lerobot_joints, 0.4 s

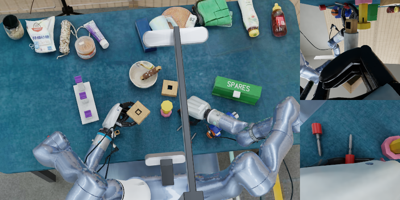R joints 43 -83 0 -91 -80 42 -15, 308 -117 6, -31 34 -89, 74 68 0, 16, tips -5 98 111, -22 109 141, -25 79 89, -39 79 74, -58 82 68. L joints -43 -105 23 -81 66 96 -45, 314 73 116, -2 -100 5, 100 -2 7, 23, tips 3 97 119, 24 117 143, 24 77 86, 39 75 74, 56 75 66. Camera -133 70 1474, 35 -3 -94, -8 -100 0
{"right_j1.pos": 43.1, "right_j2.pos": -83.4, "right_j3.pos": 0.2, "right_j4.pos": -90.7, "right_j5.pos": -80.3, "right_j6.pos": 42.0, "right_j7.pos": -15.1, "right_grip.pos": 15, "right_thumb_x.pos": -5.2, "right_thumb_y.pos": 98.2, "right_thumb_z.pos": 111.3, "right_index_x.pos": -22.0, "right_index_y.pos": 109.4, "right_index_z.pos": 141.2, "right_middle_x.pos": -24.7, "right_middle_y.pos": 79.2, "right_middle_z.pos": 88.8, "right_ring_x.pos": -39.1, "right_ring_y.pos": 79.3, "right_ring_z.pos": 73.8, "right_little_x.pos": -57.5, "right_little_y.pos": 82.3, "right_little_z.pos": 68.0, "left_j1.pos": -43.4, "left_j2.pos": -105.0, "left_j3.pos": 22.7, "left_j4.pos": -80.5, "left_j5.pos": 66.4, "left_j6.pos": 96.1, "left_j7.pos": -44.7, "left_grip.pos": 23, "left_thumb_x.pos": 2.6, "left_thumb_y.pos": 96.9, "left_thumb_z.pos": 118.9, "left_index_x.pos": 23.9, "left_index_y.pos": 116.7, "left_index_z.pos": 143.3, "left_middle_x.pos": 24.1, "left_middle_y.pos": 77.2, "left_middle_z.pos": 86.3, "left_ring_x.pos": 39.4, "left_ring_y.pos": 74.6, "left_ring_z.pos": 74.2, "left_little_x.pos": 56.2, "left_little_y.pos": 75.5, "left_little_z.pos": 65.9}

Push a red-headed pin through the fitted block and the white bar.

{"right_j1.pos": 46.1, "right_j2.pos": -75.5, "right_j3.pos": 3.2, "right_j4.pos": -105.9, "right_j5.pos": -68.8, "right_j6.pos": 41.3, "right_j7.pos": -25.6, "right_grip.pos": 0, "right_thumb_x.pos": -5.2, "right_thumb_y.pos": 98.2, "right_thumb_z.pos": 111.4, "right_index_x.pos": -22.0, "right_index_y.pos": 109.4, "right_index_z.pos": 141.2, "right_middle_x.pos": -24.7, "right_middle_y.pos": 79.2, "right_middle_z.pos": 88.7, "right_ring_x.pos": -39.1, "right_ring_y.pos": 79.3, "right_ring_z.pos": 73.8, "right_little_x.pos": -57.5, "right_little_y.pos": 82.3, "right_little_z.pos": 68.0, "left_j1.pos": -43.4, "left_j2.pos": -104.8, "left_j3.pos": 22.7, "left_j4.pos": -80.8, "left_j5.pos": 66.4, "left_j6.pos": 96.1, "left_j7.pos": -44.6, "left_grip.pos": 0, "left_thumb_x.pos": 2.7, "left_thumb_y.pos": 96.8, "left_thumb_z.pos": 119.2, "left_index_x.pos": 23.9, "left_index_y.pos": 116.4, "left_index_z.pos": 143.2, "left_middle_x.pos": 24.1, "left_middle_y.pos": 77.2, "left_middle_z.pos": 86.2, "left_ring_x.pos": 39.4, "left_ring_y.pos": 74.6, "left_ring_z.pos": 74.2, "left_little_x.pos": 56.2, "left_little_y.pos": 75.5, "left_little_z.pos": 65.9}
